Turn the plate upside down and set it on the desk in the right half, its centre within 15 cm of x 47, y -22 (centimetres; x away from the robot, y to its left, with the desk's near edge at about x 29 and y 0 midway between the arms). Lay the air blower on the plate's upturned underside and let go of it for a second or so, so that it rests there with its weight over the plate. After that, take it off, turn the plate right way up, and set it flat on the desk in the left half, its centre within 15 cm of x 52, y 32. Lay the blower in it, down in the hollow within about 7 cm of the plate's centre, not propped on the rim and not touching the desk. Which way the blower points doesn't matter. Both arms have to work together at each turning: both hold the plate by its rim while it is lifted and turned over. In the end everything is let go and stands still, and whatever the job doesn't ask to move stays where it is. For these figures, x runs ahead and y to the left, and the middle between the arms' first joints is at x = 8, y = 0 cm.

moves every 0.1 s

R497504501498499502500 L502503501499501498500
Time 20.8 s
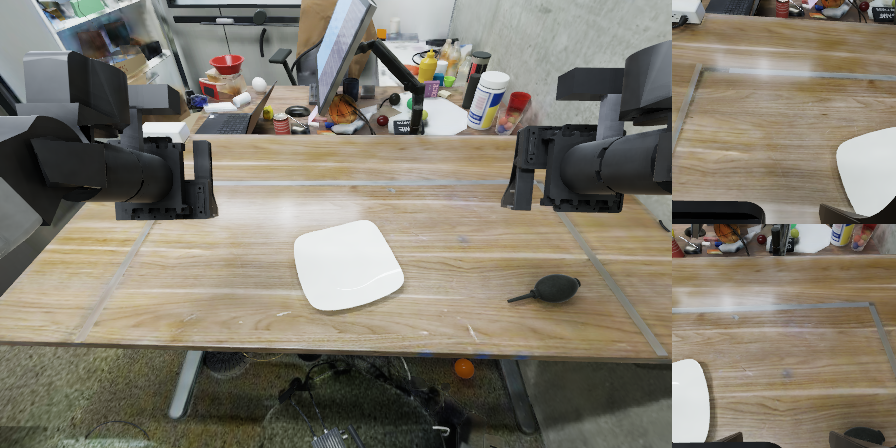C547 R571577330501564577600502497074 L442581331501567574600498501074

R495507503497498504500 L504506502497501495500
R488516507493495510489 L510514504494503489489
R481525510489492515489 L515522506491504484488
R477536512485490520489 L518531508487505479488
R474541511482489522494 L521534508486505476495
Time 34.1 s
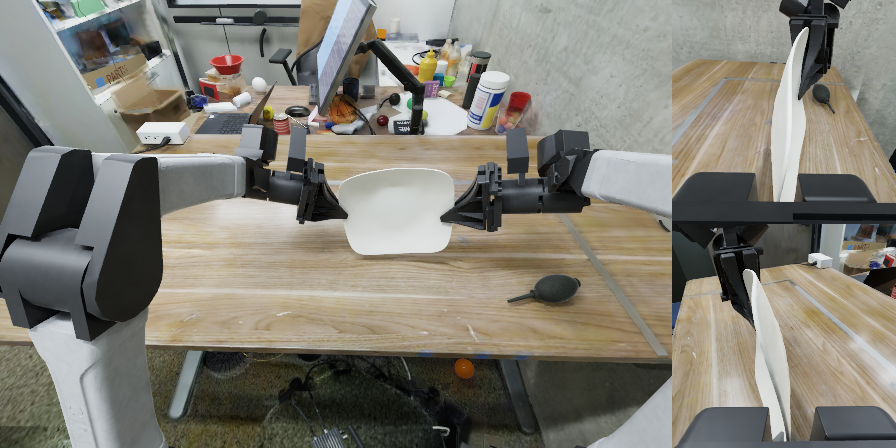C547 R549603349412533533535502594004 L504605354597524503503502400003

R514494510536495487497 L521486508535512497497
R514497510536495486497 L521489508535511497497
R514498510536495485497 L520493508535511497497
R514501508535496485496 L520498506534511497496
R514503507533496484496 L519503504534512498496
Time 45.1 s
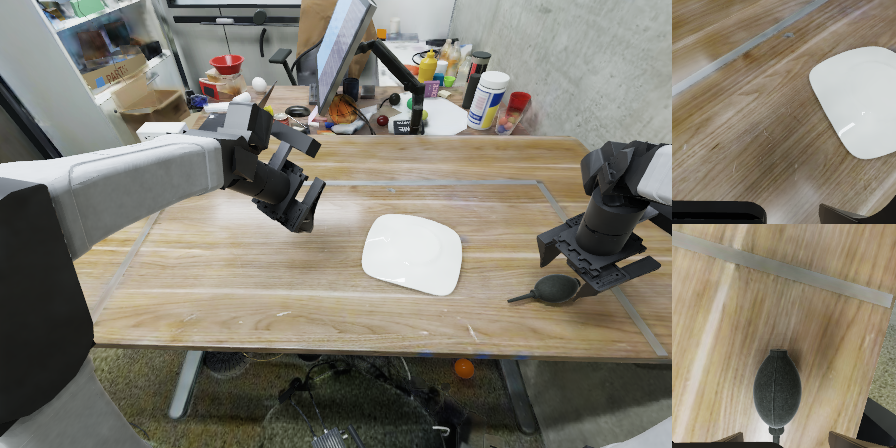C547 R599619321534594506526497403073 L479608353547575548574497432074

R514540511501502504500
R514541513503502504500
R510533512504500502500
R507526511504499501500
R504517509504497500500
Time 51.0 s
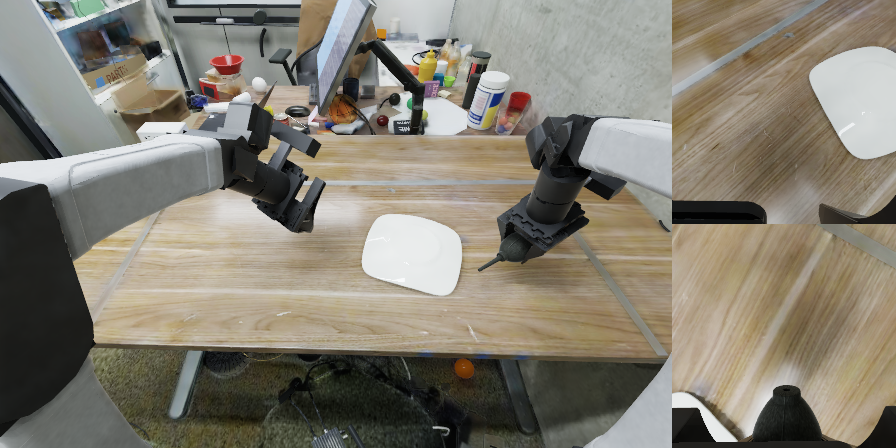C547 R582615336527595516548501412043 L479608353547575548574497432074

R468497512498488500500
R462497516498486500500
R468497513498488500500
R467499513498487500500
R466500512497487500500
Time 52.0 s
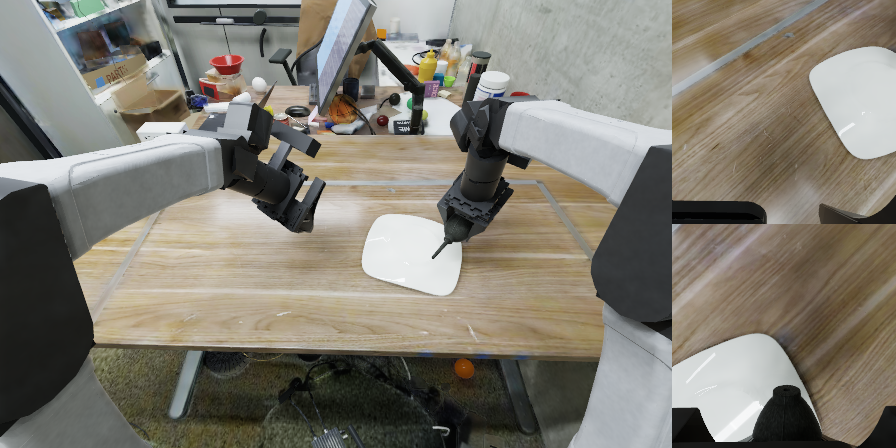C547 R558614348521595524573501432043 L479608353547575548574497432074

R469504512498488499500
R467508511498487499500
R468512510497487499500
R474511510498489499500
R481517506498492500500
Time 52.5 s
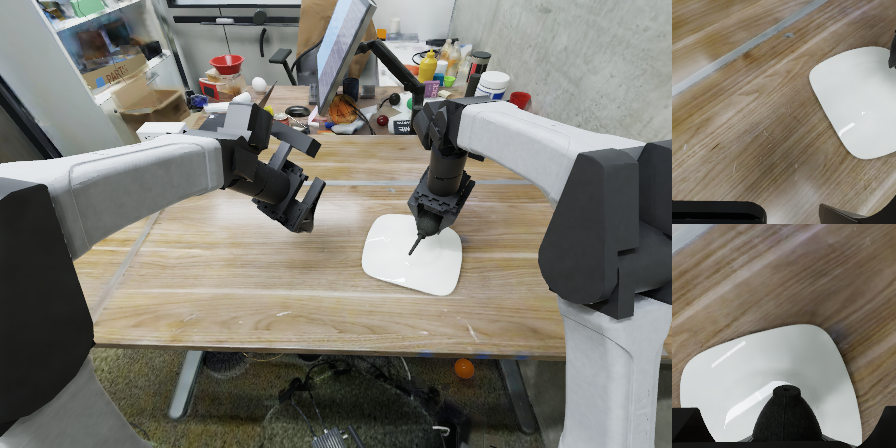C547 R546618354517595526582500443043 L479608353547575548574497432074

R486521501498494500500
R491523503499496500500
R493527503
R493525503
R493521504
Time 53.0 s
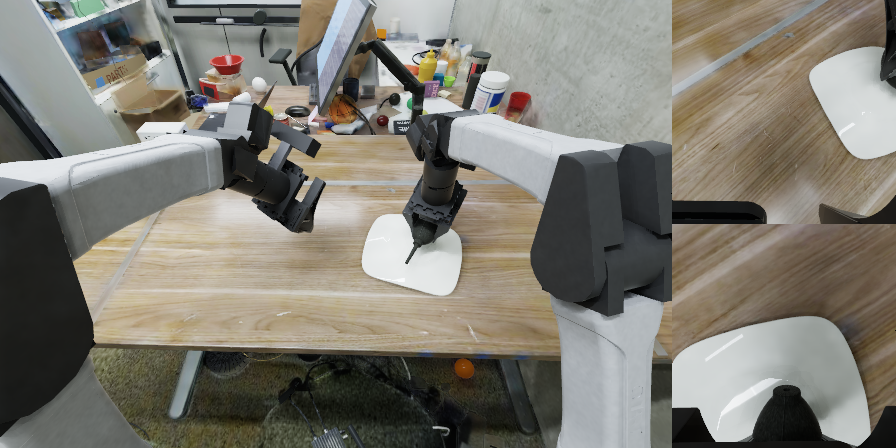C547 R545623353517596523584498445043 L479608353547575548574497432074

R493514506502498500531
R493511506502498500531
R492508504502498500520
R492506502
R492494499 L509500499500499500500
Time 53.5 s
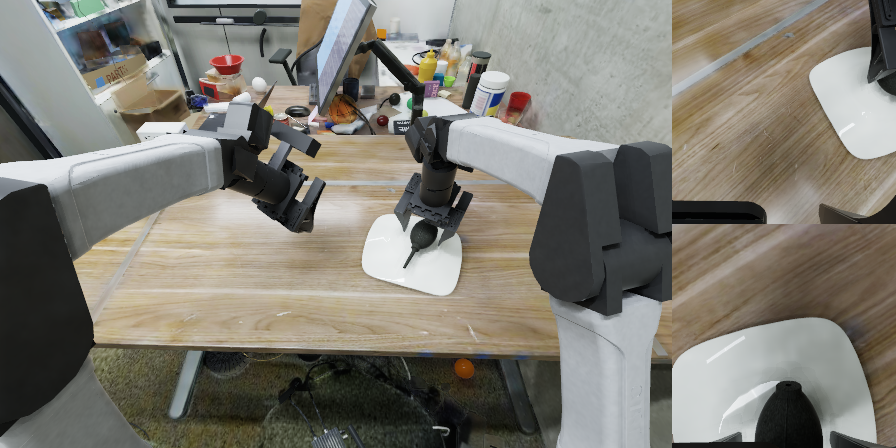C547 R545624354517596524584499446075 L479608353547575548574497432074

R491483496 L517501498500498500500
R498470494501497503495 L530502497500497500500
R505458493502497506495 L542503495500496500500
R508453493503496507500 L541503496500495499500
R519450495505496511494 L539505498500493499500
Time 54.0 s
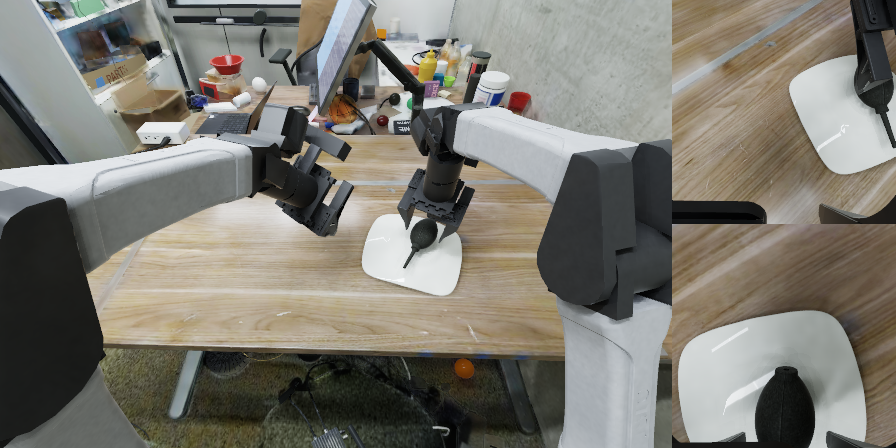C547 R545618352512596524585502448067 L492607350546574549574499432074

R529452497507495513494 L537507500499492499500
R533457497506494515494 L537509501499491500500
R535468494505492516494 L541509499498492500500
R532479492504490517494 L543509498498492500500
R528486490504489517494 L540508498499492500500
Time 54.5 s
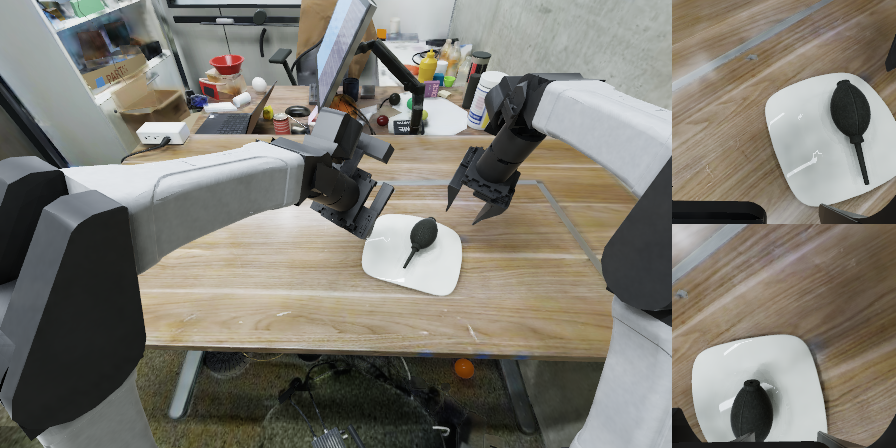C547 R562607352493595529584521450052 L509608349543574552577499437074

R527493492505489517494 L540509497498492500500
R528497495507488518494 L540510497498491500500
R527499498509489517494 L538511497498492500500
R524503502510490515494 L533513494497492501500
R518508504510490513496 L526514494496493501500
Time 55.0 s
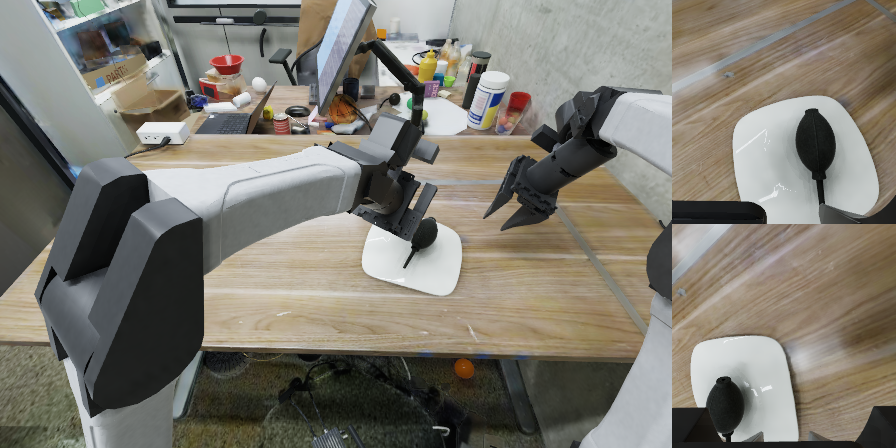C547 R575608349473591531581538455038 L524608349542572555580499440074

R512512505508491511494 L520514495496493502500
R509515506506492509500 L514514494495494503500
R508518505504494507500 L510516492495495504500
R506517505503495505500 L506517490494496504500
R505514505503496504500 L503519489494497504500
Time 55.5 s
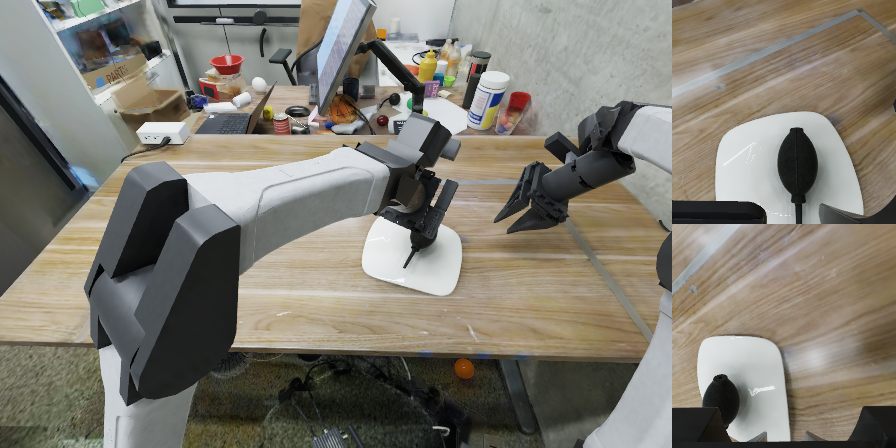C547 R581611349461586534578550463032 L533607349540570559583498445074

R505513505503497503500 L502519490493498505500
R506514504503497503500 L502518490494498505500
R507515504503498503500 L504518490494498504500
R507516503502498503500 L503518489494498504500
R505515504501498503500 L502518490494498504500
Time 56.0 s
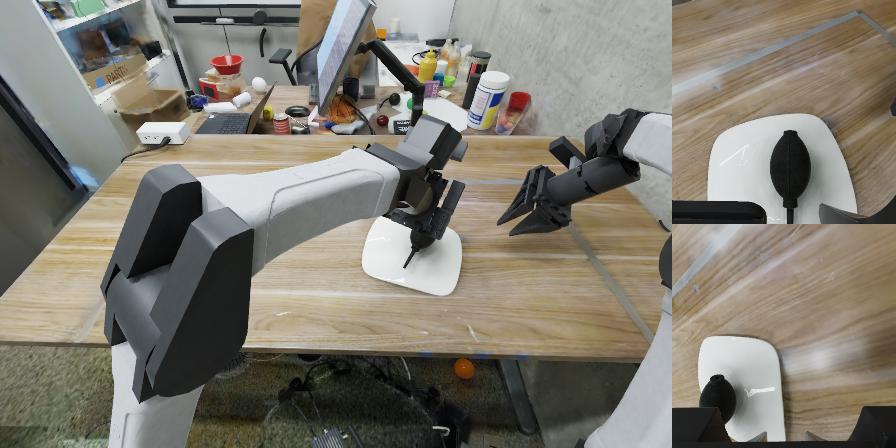C547 R583613349457583535577554466032 L536607349540570560584498446074

R503513504 L499518491494499505500
R502510504 L497518491494499505500
R501507504 L496518491494499505500
R502506505 L496518490494499505500
R502506505 L496518490493499505500
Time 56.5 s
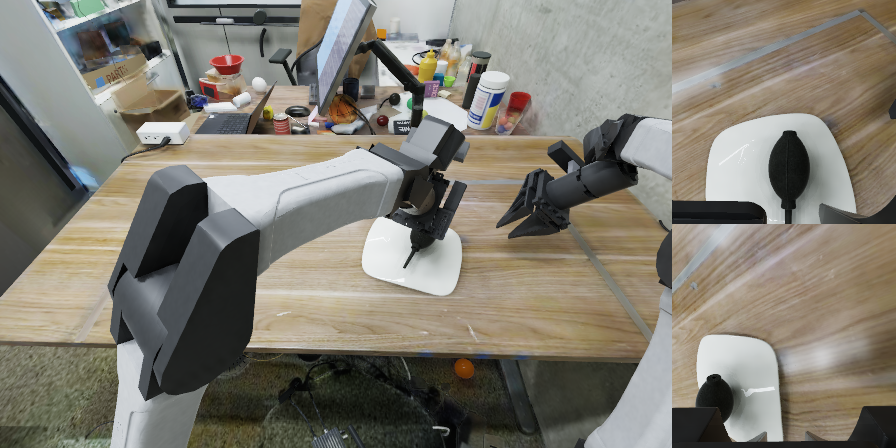C547 R583615349455583534577555467032 L536608349538571559585498447074

R502506504 L497516491494500504500
R502504504 L497511493496500503500
R502501503 L498504496
hold
hold
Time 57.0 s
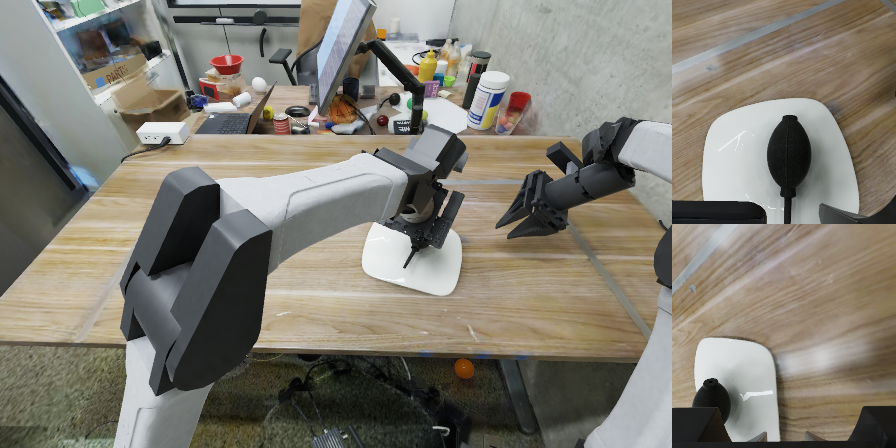C547 R583616350455582535577555468032 L536612346535575556585499447074

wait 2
L505504503502501498500
L510509506503501497500
L517520513505502496500
L524530520506502496500
L520530519505502497500
L519529521505502497500
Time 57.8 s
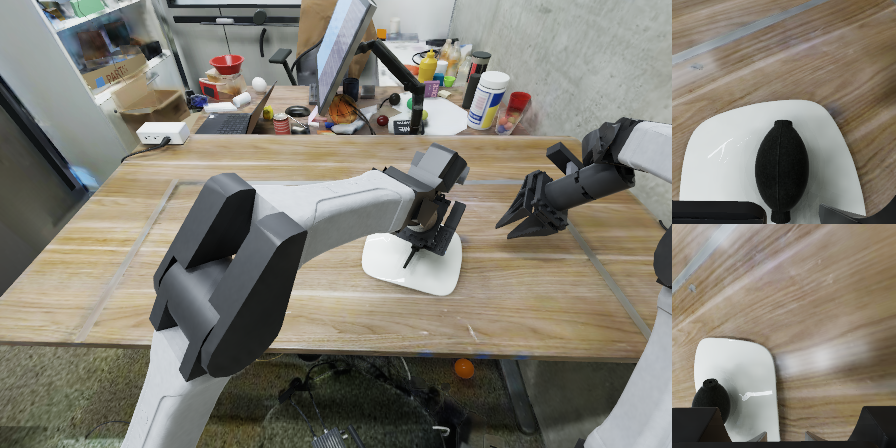C547 R583616350455582535577555467032 L540622349536575556585499447074

L520518526506502496500
L521508528507502495500
L519502528507502495500
L514496521506502495500
L510497516505502496500
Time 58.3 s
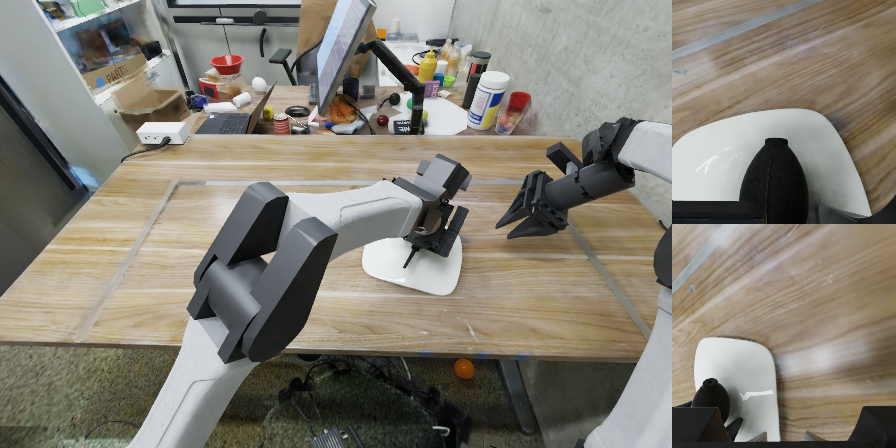C547 R583616350455582535577555468032 L544627354537573557584499446074

L507498512504502497495
L506496511504502497495
L506496511504502497494
L506496511504502497494
L506496511504502497495
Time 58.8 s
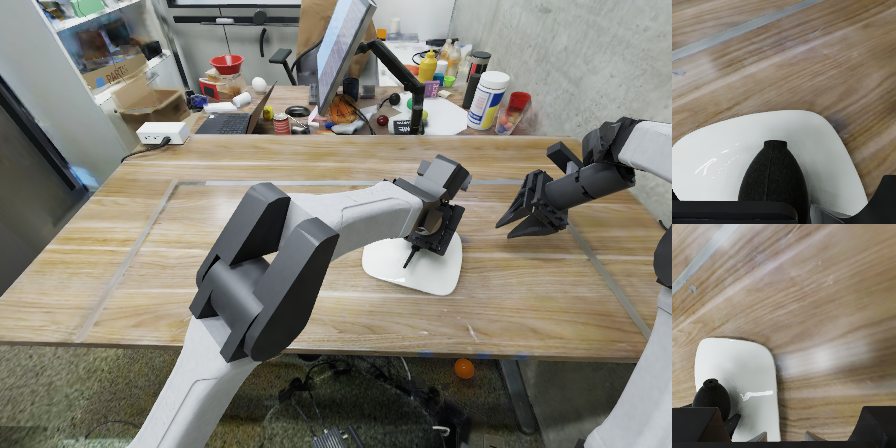C547 R583616350455582535577555468032 L545627355538572557584499446060

L506496509504502497494
L504496507503501498494
L501497505502500499494
L500499503501500499494
L499500501500500500494
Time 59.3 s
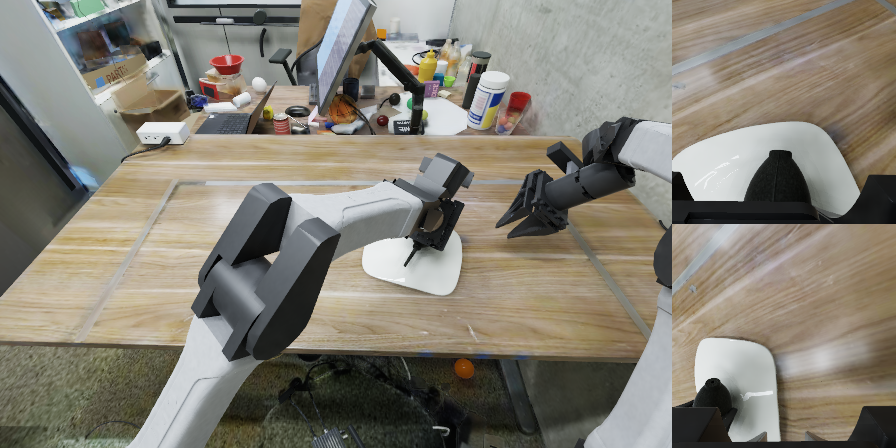C547 R583616350455582535577555468032 L546626357540570560583499445048

L499501500499500500494
L499501499499500500495
L499501499499500500494
L500500499500500500494
L500500499500500500495
